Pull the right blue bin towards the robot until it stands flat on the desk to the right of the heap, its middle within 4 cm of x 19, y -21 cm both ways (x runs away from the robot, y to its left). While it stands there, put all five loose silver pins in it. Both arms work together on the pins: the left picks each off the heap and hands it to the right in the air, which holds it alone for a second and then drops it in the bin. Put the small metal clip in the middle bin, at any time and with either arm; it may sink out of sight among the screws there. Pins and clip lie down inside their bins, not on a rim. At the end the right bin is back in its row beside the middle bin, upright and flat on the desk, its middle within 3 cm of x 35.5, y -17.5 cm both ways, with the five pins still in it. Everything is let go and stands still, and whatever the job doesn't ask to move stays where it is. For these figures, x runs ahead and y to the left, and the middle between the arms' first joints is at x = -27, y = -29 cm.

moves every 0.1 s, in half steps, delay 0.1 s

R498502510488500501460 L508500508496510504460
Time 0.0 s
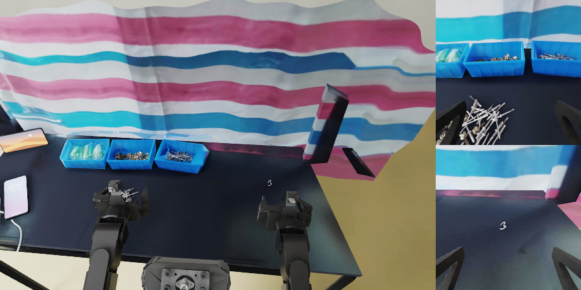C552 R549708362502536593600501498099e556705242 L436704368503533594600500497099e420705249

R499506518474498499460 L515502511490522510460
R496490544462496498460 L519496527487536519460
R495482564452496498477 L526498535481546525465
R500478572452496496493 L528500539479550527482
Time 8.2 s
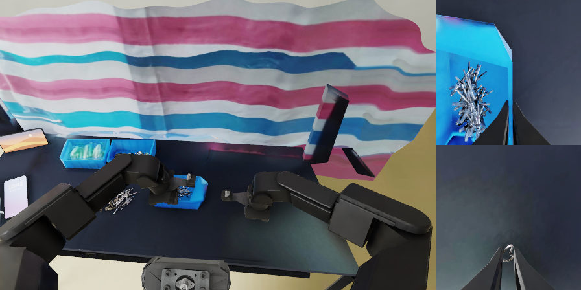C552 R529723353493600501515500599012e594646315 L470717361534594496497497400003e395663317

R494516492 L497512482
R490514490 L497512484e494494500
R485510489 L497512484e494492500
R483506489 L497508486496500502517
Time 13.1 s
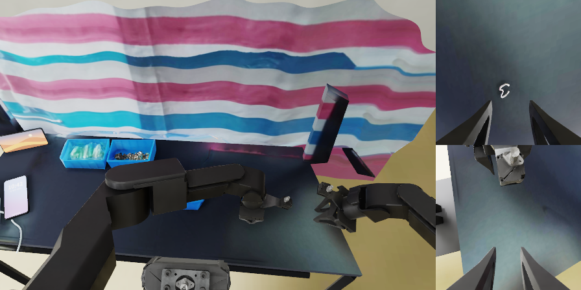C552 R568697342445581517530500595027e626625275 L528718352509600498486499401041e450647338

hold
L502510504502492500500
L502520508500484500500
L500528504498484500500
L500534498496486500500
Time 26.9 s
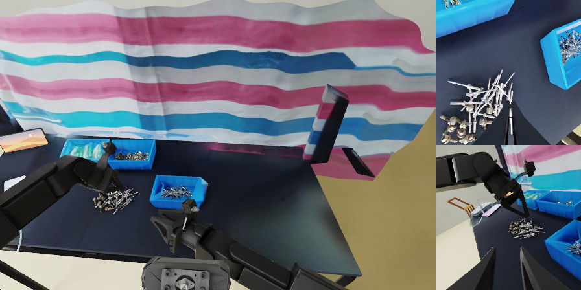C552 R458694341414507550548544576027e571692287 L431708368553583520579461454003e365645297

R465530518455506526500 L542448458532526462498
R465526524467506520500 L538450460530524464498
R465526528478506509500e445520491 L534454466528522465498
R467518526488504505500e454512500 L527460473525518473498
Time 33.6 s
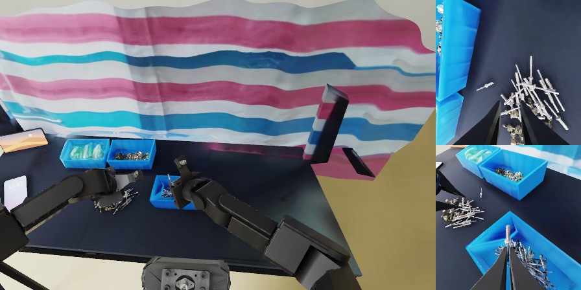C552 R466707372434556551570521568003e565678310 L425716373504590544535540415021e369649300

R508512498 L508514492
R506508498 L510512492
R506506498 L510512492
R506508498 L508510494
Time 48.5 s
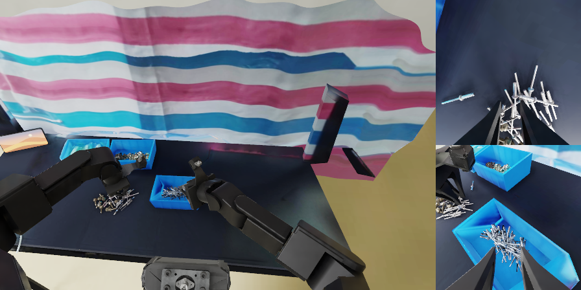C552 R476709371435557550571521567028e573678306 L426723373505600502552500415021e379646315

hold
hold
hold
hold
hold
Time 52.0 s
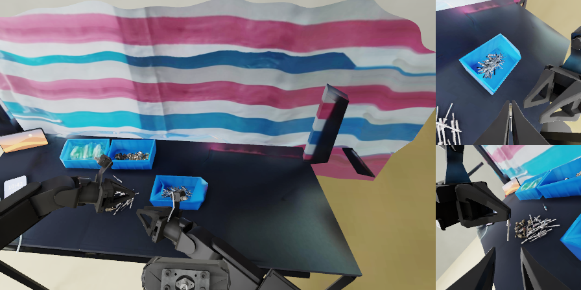C552 R448701348415509551544565562028e556698284 L443695356584549524546457423002e361645289

R484500493 L510496494
R486498491 L508498500
R486498491 L506498500
R486496491 L506498500
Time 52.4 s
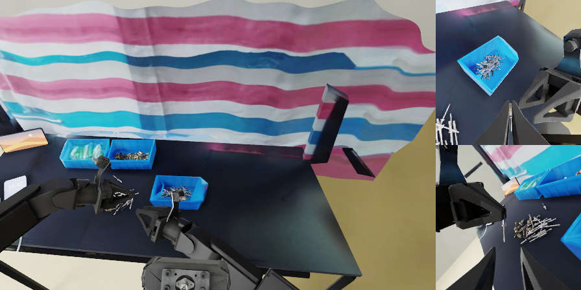C552 R448701348415508551544565562028e555698284 L443695356585547523546457422002e360646287

R486498491 L506498500
R490498492 L506500498
R496500496 L506502498
R498504496 L506500498
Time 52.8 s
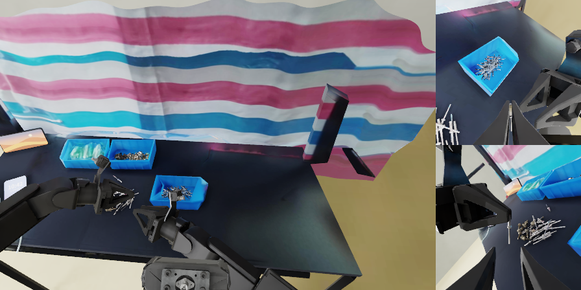C552 R446700347414507551543566562028e554698284 L444695356585547523545457422002e360646287

R498504496 L504500500
R498504496
R500504496
R500504496
R500504496
R500504496
R500502496
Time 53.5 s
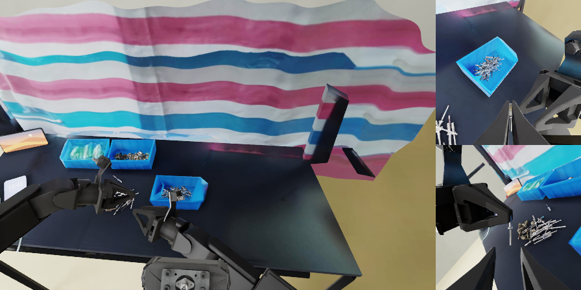C552 R446700347414508551543566562028e554698284 L444695356585547523545456422002e361646287

hold
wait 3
R490502506504500498500
R481506513508498496500
R475508517506498496500
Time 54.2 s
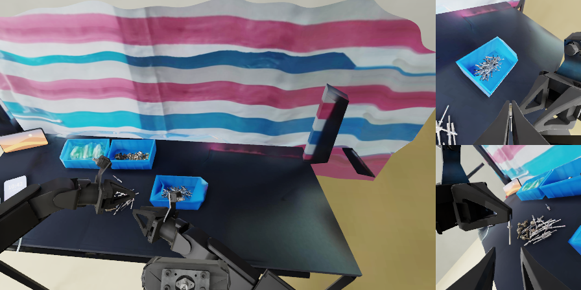C552 R444702347415508551543566562028e553699284 L444695356585547523545456422002e361646287

R477504521506500496500
R483492525506500498500
R485486527506498498500
R491482528508498498500
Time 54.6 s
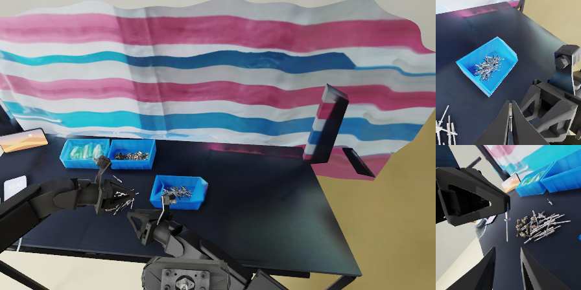C552 R441705347415509551544566561028e550699284 L444695356585547523545456422002e361646287

R493480526508500498500
R497482522506500500500
R497480520506498500500
R501482520506500498500
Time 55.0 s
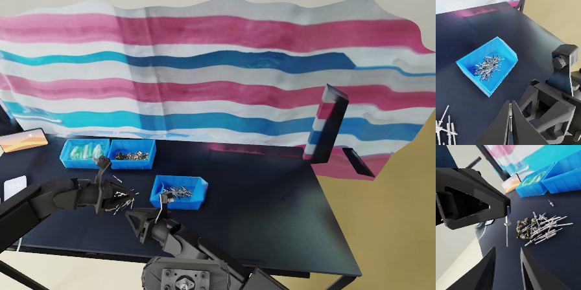C552 R440705348415509551544565562028e549699286 L444695356585547523545456422002e361646287

R501480520508500498500
R499478520508498500500
R499482516
R502496510
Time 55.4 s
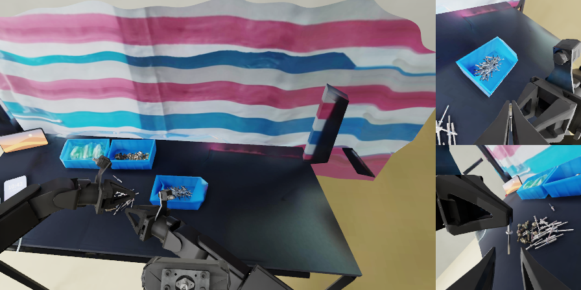C552 R440702350414508551544563564028e549698287 L444695356585547523545456422002e361646287

hold
hold
hold
hold
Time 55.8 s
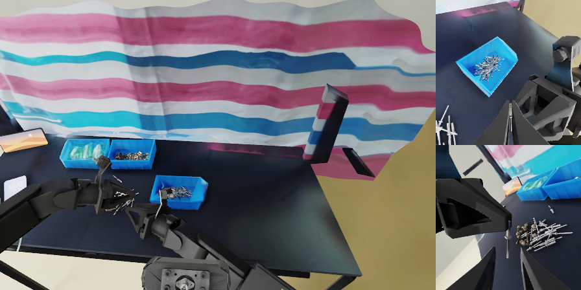C552 R440703350414508551544563564028e549697288 L444695356585547523545456422002e361646287

hold
R500498502500500500473
R500500500500500500473
R502500500500500500486
hold
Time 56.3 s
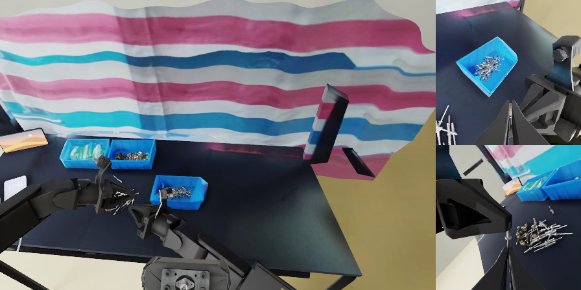C552 R440702351414508551544563564003e549697288 L444695356585547523545456422002e361646287

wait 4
L500500500500500500520
L498498500500500500520
L484492497500500500515
L470484491
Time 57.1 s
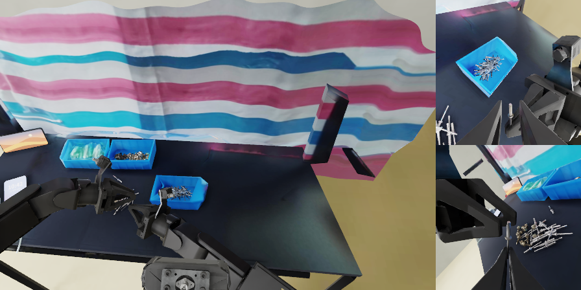C552 R440702351414508551544563564002e549697288 L444694355586546522544456422021e360646287

R514498509502500490499 L458488498502502506500
R529498519501500482499 L452494502505508512500
R556486535507500472499 L461506518511522521500
R576486544508500460499 L456516534518530531500
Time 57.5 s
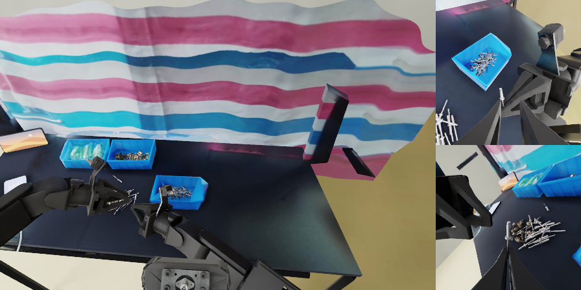C552 R444704353416520550551558564003e552695291 L438693352584552514537462415021e360644288

R580486548508498460499 L460518546518534531500
R572486543508498464499 L466528540516538533500
R564500539506498468499 L464528544516536533500
R562510533505498472499 L462526544518536533500
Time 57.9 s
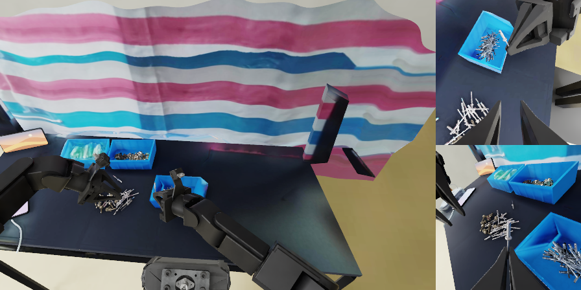C552 R458703362423541550564540566003e562688299 L432697358572570498514482403021e365644298

R562520535505500472499 L464526542518536533500
R562524535503500474499 L468520542518536531500
R552522532503500478499 L472510545519536529500
R550524530503502480499 L476504547519536525500
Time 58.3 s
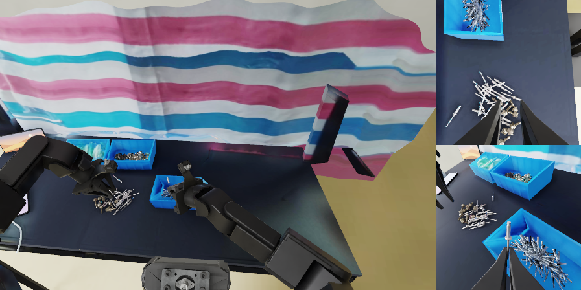C552 R468706368430551550568527568003e567683303 L424705363546588488484495401021e373643309

R535520518499502484499 L480504543517538523500e523440553
R527516513500502490499 L477500531520546533500e519418553
R516508509 L481510523520550535500
R516510507 L471522513516552539500
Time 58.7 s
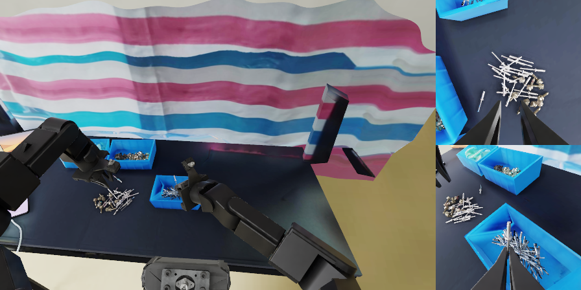C552 R471708370433555550570523568003e569681305 L419708373524597492457504410021e378635318

R514508507 L472526509512542533500
R512508505 L481528513513538529500
R512508505 L492530504505522516500
R510506506 L496528498498506506500e515494513
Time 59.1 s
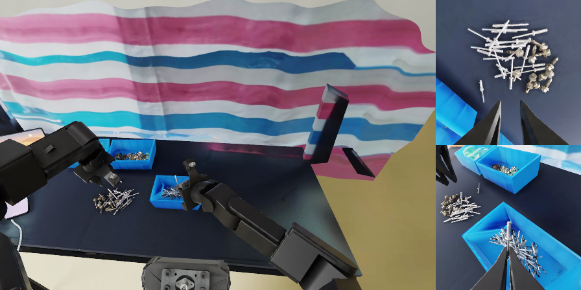C552 R472709370434556550570522568003e569681305 L415715375505600496436501423021e383628323

R506502504 L494524500
L484520503
L484512505
L488510503
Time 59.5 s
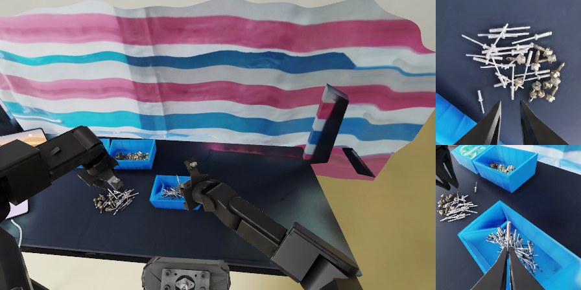C552 R473709370434556550571522567003e570681305 L415717375506600496436501423021e384629325

L490510500
L488508499
L488506499
L488506499
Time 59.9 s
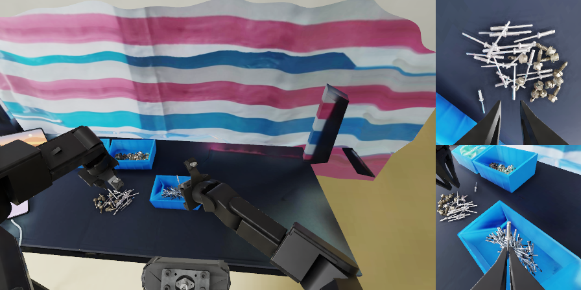C552 R473709370434556550571522567003e570681305 L416717375506600497436501423021e384629325

L488506499
L492504498
L494502500
hold
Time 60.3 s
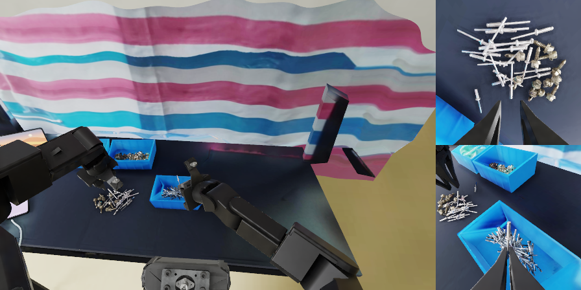C552 R473709370434556550571522567003e570681305 L414718375504600496436500423021e384629325

hold
hold
hold
R500500500500500500527 L502502498
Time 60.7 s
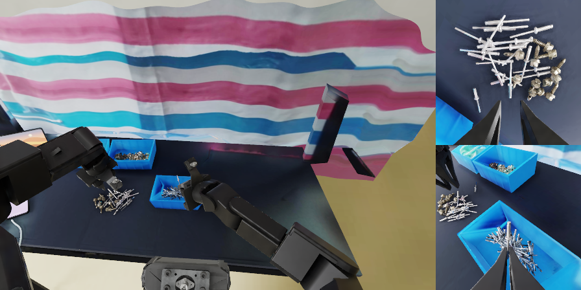C552 R473709370434556550571522567003e570681305 L414718375504600496436500423021e384629325

R500500500500500500527 L504504498
R500500500500500500520 L506508496
L508512498
L508514500
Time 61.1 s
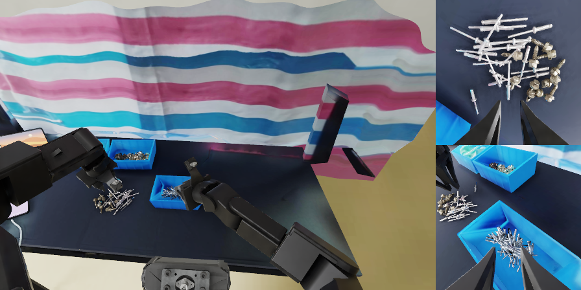C552 R473709370434556550571522567028e570681305 L414719375503600496436499423021e385630325

L508516502
L504512502
L504510502
L502506502
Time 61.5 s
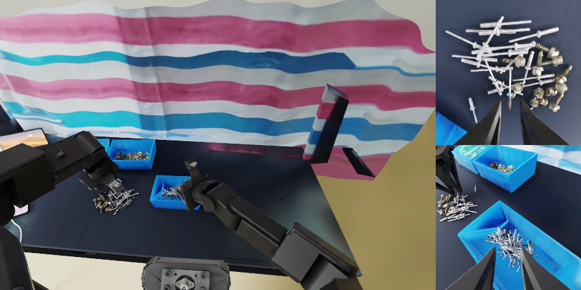C552 R473709370434556550571522567028e570681305 L414722375504600496436500423021e385631325

L504502502
hold
hold
hold
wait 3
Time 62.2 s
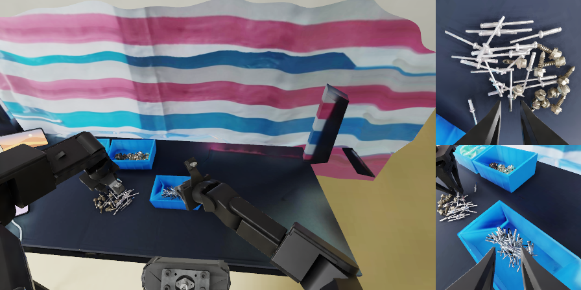C552 R473709370434556550571522567028e570681305 L415722375504600496436500423021e386631325

hold
hold
L500500500500500500479
L500500500500500500479
L500500500500500500492
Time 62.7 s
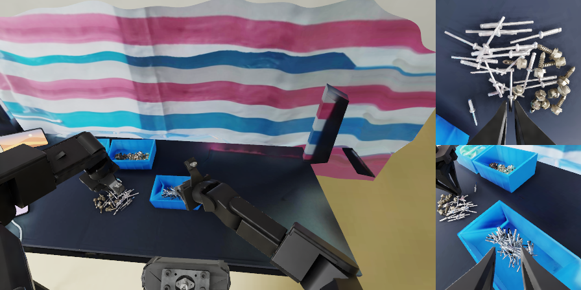C552 R473709370434556550571522567028e570681305 L415723375504600496436500423003e386632325

hold
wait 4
L500488500
L500476498
L504462500
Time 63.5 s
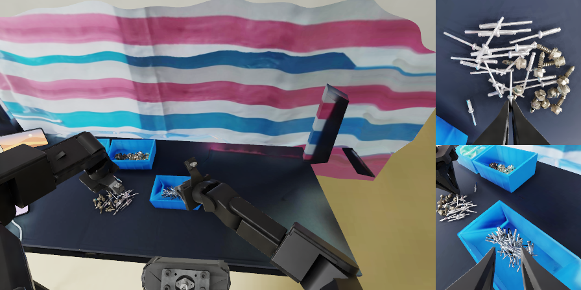C552 R473709370434556550571522567028e570681305 L414722374503600495436498423003e385631325

L510452502
L510454502499488488498
L512464495495478480498
L514470491491466474498
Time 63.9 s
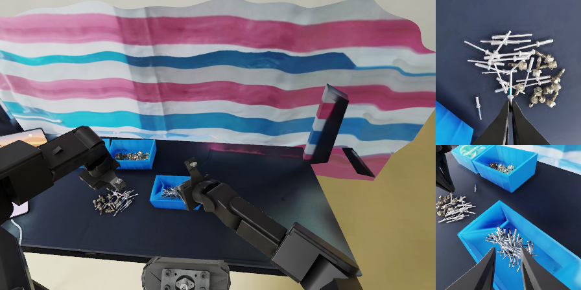C552 R473709370434556550571522567028e570681305 L419715373510599493441500420003e383631324

L517474479484456469498
R496484496500500504500 L513476481484452469498e468520468
R492468490498500508500 L513472485484452469498e466514466
R483436481495502516500 L500474490487454475497
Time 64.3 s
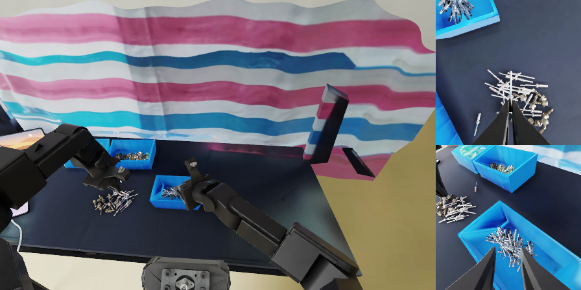C552 R472707370434556550570523567028e570681305 L427710368535593487468499405003e379635318

R477406473493504524500 L509474484484452467498
R464406460494502536500 L503484478483454473497
R453424446490502545500 L505480480483454475497e460484462
R455468442482504551500 L509482472483458475497e460484458
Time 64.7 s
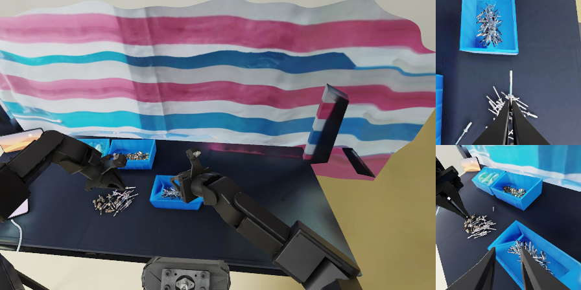C552 R470688368427544552567538563028e569683302 L433703367563578495503491400003e372637311

R447498435477504559500 L516484459481464475497
R455518440475506557500e449578402 L524482459483464471497
R457516448477506555500e445572403 L528482457483464471497
R454520462476506545500 L528478457483466471497
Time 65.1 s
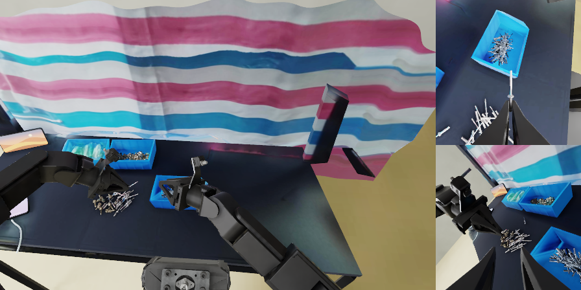C552 R462685358415516550546568556028e564693291 L438700362578562508530474408003e366637303

R453528476480506533500 L530472458485468471497
R456524492487504519500 L528474465487474475497
R456528500488500509500 L523476469491480480498
R466524500492500504500 L515476483495486486497
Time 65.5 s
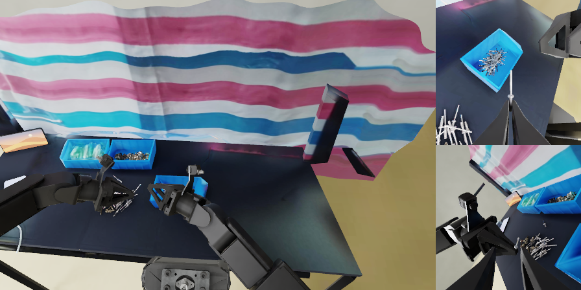C552 R455687358415508551538577551028e556698285 L443697357584550521544458420003e362637296

R474516499494500502500 L507480484498494492497
R482510493494498502500 L502484494
R484506491494498502500 L498486496
R486502491 L496488498
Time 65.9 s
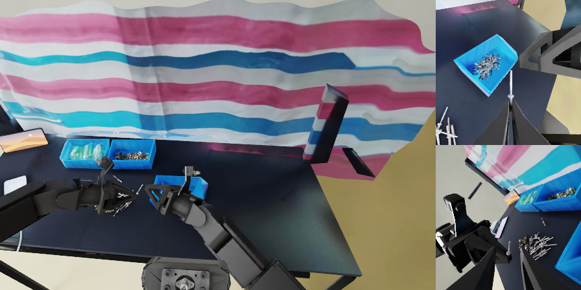C552 R454689359415509552538578549028e554698285 L445696356585547522545456422003e361637294

R484500491 L496488500
R484500491 L496488500
R484498491 L498492500
R490502492 L498494498
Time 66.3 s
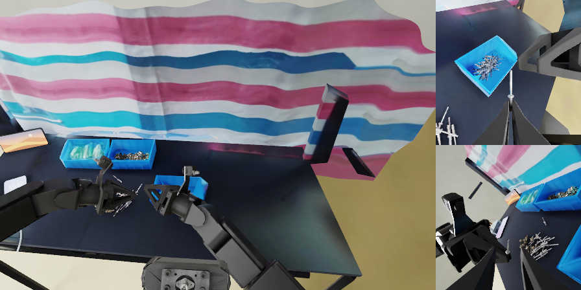C552 R453688359414508551537579549028e554698285 L444695356585547523545456422003e361637294

R496506494 L500496500
R498506498
R498504498
R498504498
